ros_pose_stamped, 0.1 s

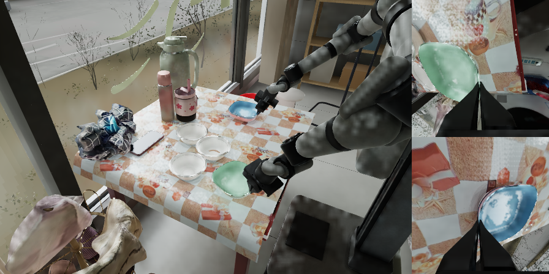R 448 -244 38, 35 3 -93, 93 3 36, 1. L 281 268 73, 32 -11 -94, -88 32 -34, 1. Camera 130 821 673, 40 -71 -58, -87 -49 0
right_pose: {position: {x: 0.4482, y: -0.2442, z: 0.0380}, orientation: {x: 0.682, y: 0.709, z: 0.137, w: 0.118}}
right_gripper: {position: 0.0014}
left_pose: {position: {x: 0.2808, y: 0.2682, z: 0.0735}, orientation: {x: -0.564, y: 0.807, z: -0.142, w: 0.102}}
left_gripper: {position: 0.0012}

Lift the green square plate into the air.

right_pose: {position: {x: 0.4485, y: -0.2443, z: 0.0380}, orientation: {x: 0.682, y: 0.709, z: 0.137, w: 0.119}}
right_gripper: {position: 0.0000}
left_pose: {position: {x: 0.2806, y: 0.2682, z: 0.0734}, orientation: {x: -0.563, y: 0.807, z: -0.142, w: 0.102}}
left_gripper: {position: 0.0000}
